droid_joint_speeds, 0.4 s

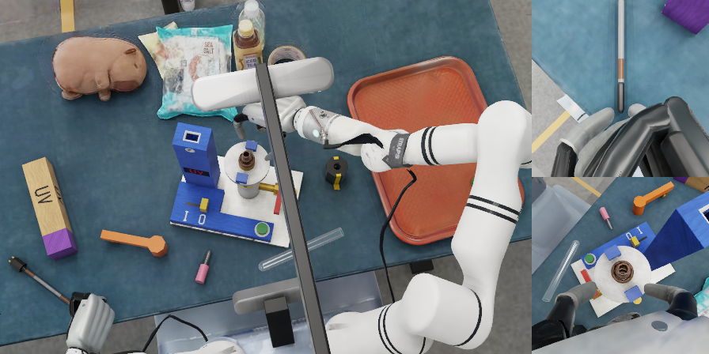R joints 68 -57 20 -107 -27 20 -31, 404 -37 233, -29 40 -87, 81 58 0, 54, tips 0 87 134, -12 134 153, -14 79 83, -30 81 74, -49 81 77. L joints 1 -85 16 -69 107 84 72, 199 384 39, 37 34 -86, 68 -74 0, 14, tips 2 95 116, 26 112 142, 27 71 84, 38 79 72, 51 86 60. Camera -53 46 1417, 31 -7 -95, -22 -98 0

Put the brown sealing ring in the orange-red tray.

[0.09, -0.12, -0.11, -0.04, 0.06, 0.20, -0.05, 0.51, 0.000, 0.000, 0.000, 0.000, 0.000, 0.000, 0.000, 0.000, 0.000, 0.000, 0.000, 0.000, 0.000, 0.000, 0.000, 0.00, 0.00, 0.00, 0.00, 0.00, 0.00, 0.00, 0.81, 0.000, 0.000, 0.000, 0.000, 0.000, 0.000, 0.000, 0.000, 0.000, 0.000, 0.000, 0.000, 0.000, 0.000, 0.000]
